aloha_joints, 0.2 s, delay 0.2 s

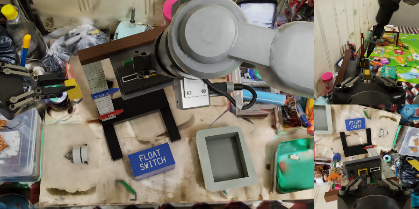R joints 50 49 -66 113 -8 23 -69, 454 -25 451, 30 25 -92, -18 96 21, 17. L joints -7 -7 41 -115 -68 15 44, 422 111 476, 25 -87 -42, -96 -28 0, 12. Camera 121 -30 1148, 36 -2 -93, -4 -100 0
[-0.120, -0.115, 0.720, -1.999, -1.183, 0.269, 0.769, 0.12, 0.881, 0.859, -1.157, 1.977, -0.135, 0.393, -1.197, 0.18]

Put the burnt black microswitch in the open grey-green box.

[-0.120, -0.115, 0.720, -1.999, -1.183, 0.269, 0.769, 0.00, 0.868, 0.886, -1.229, 2.134, -0.439, 0.279, -1.224, 0.31]
